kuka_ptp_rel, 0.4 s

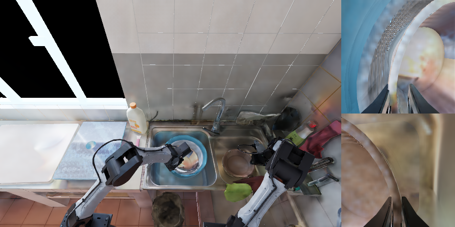R joints -38 135 91 -43 -13 -38, 368 -545 106, 17 16 -97, 3 -99 -15, 11. L joints -52 141 99 -36 -11 -93, 329 -63 103, 28 -4 -96, 64 -74 22, 21. Camera -54 -65 964, 68 5 -73, 7 -100 0

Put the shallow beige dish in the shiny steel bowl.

R: PTP_REL {A1 -0.12, A2 0.07, A3 8.83, A4 -11.04, A5 -3.23, A6 0.67}
R: GRIP(0.0)
L: PTP_REL {A1 0.79, A2 -8.56, A3 -0.74, A4 -7.80, A5 0.21, A6 3.50}
L: GRIP(21.1)
